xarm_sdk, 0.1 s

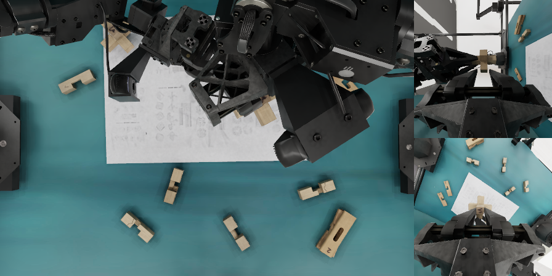R 61 -61 261, -25 -16 -95, -54 84 1, 19. L 95 -42 233, -50 -86 0, 0 -1 -100, 32. Camera -4 6 698, 2 0 -100, 1 -100 0
right.set_servo_cartesian([60.5, -61.1, 260.5, 179.6, -17.3, -147.2])
right.set_gripper_position(247)
left.set_servo_cartesian([95.0, -41.9, 233.1, -89.8, 0.3, 149.7])
left.set_gripper_position(433)

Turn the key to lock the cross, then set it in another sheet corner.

right.set_servo_cartesian([62.4, -69.3, 253.4, 179.7, -17.3, -148.1])
right.set_gripper_position(0)
left.set_servo_cartesian([84.0, -0.9, 226.9, -94.0, 1.0, 144.3])
left.set_gripper_position(451)
